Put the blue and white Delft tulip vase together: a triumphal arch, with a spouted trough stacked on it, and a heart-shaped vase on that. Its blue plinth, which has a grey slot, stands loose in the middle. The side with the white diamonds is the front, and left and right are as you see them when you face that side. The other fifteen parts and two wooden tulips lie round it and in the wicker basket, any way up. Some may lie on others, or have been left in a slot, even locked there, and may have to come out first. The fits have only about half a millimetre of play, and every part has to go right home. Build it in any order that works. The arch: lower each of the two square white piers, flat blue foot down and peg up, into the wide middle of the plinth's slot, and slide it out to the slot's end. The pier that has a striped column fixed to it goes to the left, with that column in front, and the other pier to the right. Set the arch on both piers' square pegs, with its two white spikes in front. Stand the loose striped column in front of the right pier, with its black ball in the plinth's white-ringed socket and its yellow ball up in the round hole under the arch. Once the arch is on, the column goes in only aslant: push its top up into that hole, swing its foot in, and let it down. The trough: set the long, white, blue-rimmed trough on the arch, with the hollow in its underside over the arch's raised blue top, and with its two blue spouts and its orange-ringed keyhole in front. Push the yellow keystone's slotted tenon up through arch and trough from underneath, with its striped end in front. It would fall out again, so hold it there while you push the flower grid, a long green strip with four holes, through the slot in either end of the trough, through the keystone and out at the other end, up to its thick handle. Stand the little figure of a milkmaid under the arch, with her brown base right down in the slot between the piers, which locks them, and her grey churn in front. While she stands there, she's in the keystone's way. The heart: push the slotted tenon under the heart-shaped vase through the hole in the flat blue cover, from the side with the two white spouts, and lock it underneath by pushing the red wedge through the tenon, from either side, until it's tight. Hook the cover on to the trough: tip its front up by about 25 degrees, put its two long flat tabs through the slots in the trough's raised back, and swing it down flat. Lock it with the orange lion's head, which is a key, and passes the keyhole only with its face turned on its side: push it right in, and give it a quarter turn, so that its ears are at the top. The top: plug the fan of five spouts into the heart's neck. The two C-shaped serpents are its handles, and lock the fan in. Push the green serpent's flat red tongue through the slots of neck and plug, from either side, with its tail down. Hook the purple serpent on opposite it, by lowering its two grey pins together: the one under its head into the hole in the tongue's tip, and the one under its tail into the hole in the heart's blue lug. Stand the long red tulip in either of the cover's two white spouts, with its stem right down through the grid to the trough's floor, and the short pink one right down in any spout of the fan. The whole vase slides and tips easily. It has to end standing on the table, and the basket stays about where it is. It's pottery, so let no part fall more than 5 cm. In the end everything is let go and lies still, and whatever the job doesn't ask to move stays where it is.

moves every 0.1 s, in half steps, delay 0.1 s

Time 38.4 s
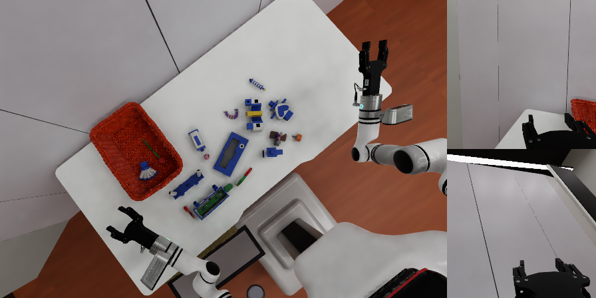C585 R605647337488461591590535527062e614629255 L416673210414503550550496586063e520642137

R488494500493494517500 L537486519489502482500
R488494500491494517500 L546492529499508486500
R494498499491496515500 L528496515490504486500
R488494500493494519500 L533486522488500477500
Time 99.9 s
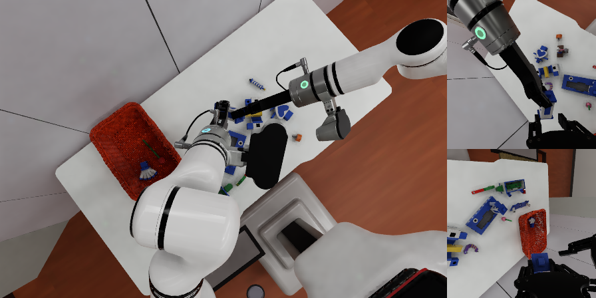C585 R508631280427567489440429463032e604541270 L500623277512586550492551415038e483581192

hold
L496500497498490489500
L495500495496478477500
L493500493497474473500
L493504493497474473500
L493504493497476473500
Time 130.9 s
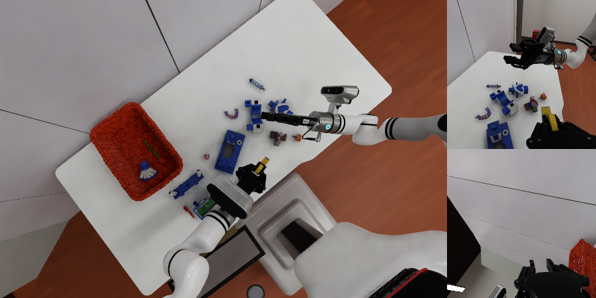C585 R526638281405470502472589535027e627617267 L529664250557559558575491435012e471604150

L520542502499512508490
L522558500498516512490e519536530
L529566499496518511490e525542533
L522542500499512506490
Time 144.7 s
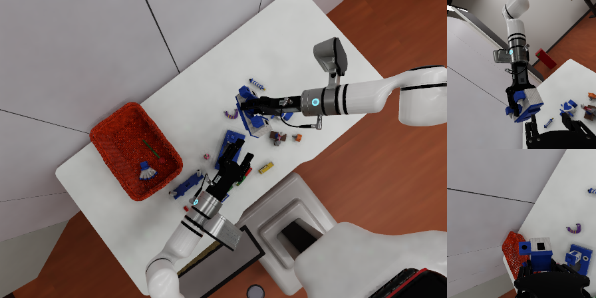C585 R514637285421561508561579493036e603539268 L513636261554521581546574450053e485625144

R489430492481494527490 L486426532535492508500
R486430487481492527490 L488426532533492508500
R484430485481492529490 L488422532535492508500e534528537
R492460490489494516490 L494454521522496504500e527522529
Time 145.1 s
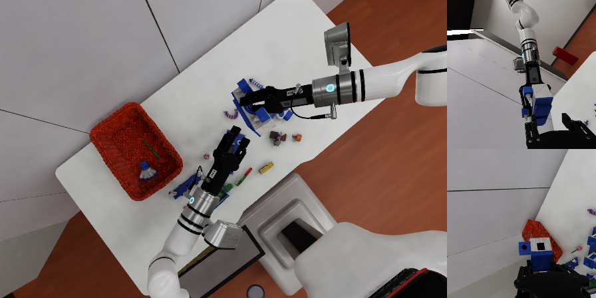C585 R511622283411545495545588482036e612541272 L509620267548503587542587474053e489629147

R498488498 L509490508
L506500503
R498496500
hold
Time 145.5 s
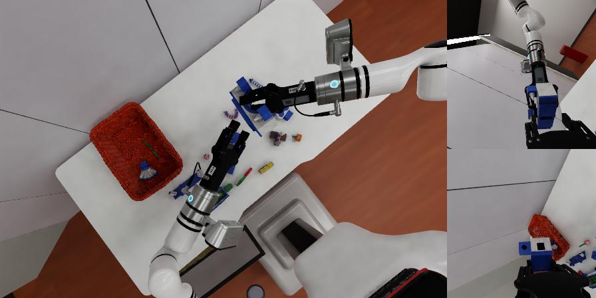C585 R511619282409541493541589480036e613542273 L509617269548498588541589479053e492631150

hold
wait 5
L506500513
L512500523
L515498521498498500500
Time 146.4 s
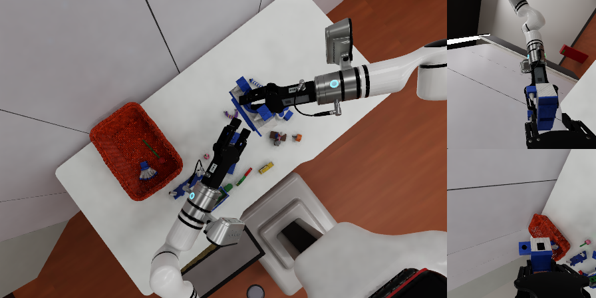C585 R510619282409541493541589480036e613542273 L510617271548498588541589480053e492631151

L511498518
L509496516
L508498514
L506500511
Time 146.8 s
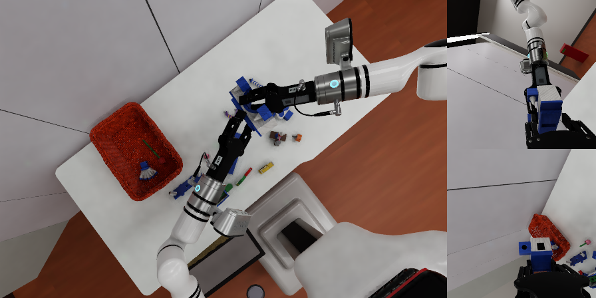C585 R510619282409541493541589480036e613542273 L512616275547499588542589479053e492631153

L506500511
L506500513
L506500511
L503500507
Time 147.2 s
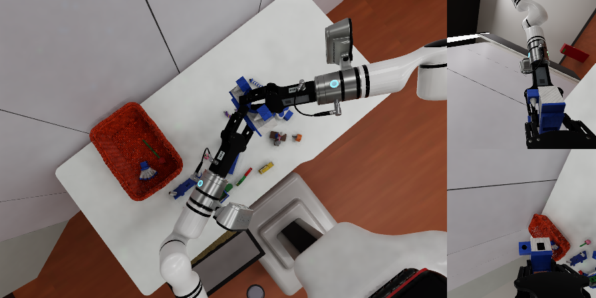C585 R510619282409541493541589480036e613542273 L514616277547499588542589479053e492631155

hold
hold
hold
hold
L500500500500500500460
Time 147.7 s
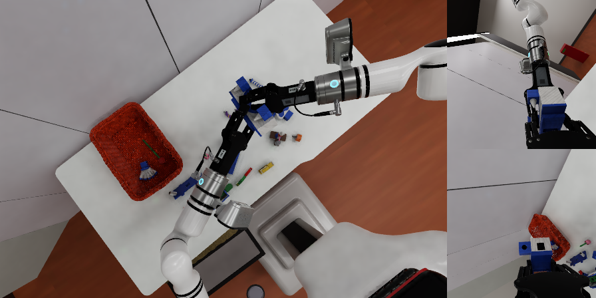C585 R510619282409541493541589480036e613542273 L514617278547499588542588479053e492631156

L500500500500500500460
L500500500500500500460
L500500500500500500465
L500500500500500500465
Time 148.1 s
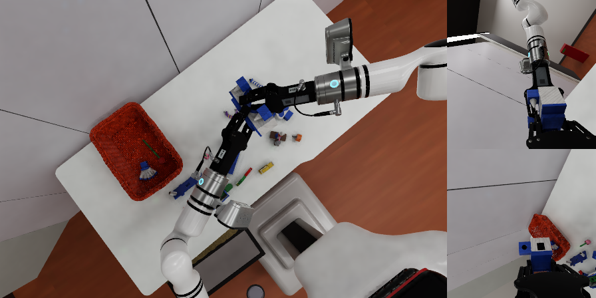C585 R510619282409541493541589480036e613542273 L514617278547499588542588479036e492631156

L500500500500500500465
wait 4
R500500500500500500514
R500500500500500500513
R500500500500500500510
hold
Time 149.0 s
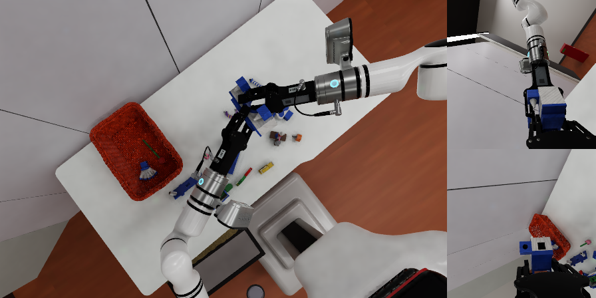C585 R510619282409540492541589480046e613542272 L514617278547499588542588479036e492631156

hold
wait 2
R512496500
R524490500
R528488503
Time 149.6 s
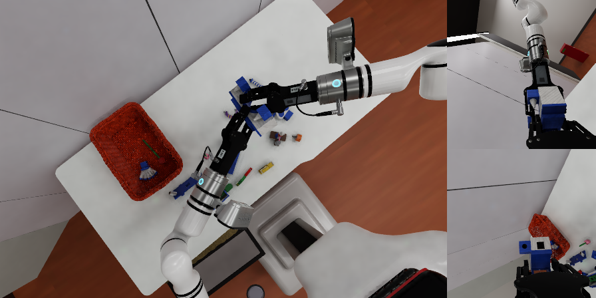C585 R513618282409541493541589480047e614541272 L514617278547499588542588479036e492631156

R524488502
R520490502
R516492501
R512492500
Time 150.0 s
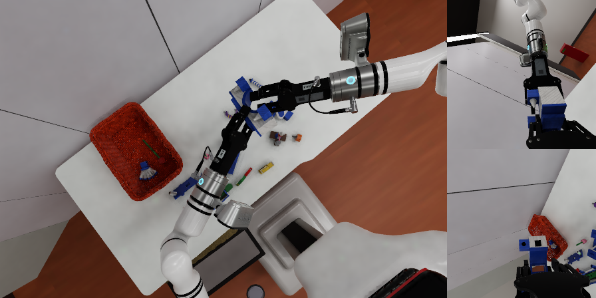C585 R517616283409541493541589480047e618539271 L514617278547499588542588479036e492631156

R513494498
R513494498
R514494501
R508496501
